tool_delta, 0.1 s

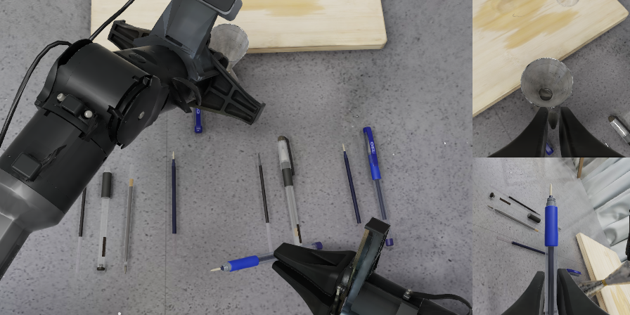R 85 610 88, -82 29 49, 15 -72 68, 9. L 8 582 289, 36 78 51, 84 -4 -54, 7. Camera 718, 5 95 30, 100 -6 0

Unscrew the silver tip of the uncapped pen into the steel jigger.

R500500500500500500491 L530496480503514503493
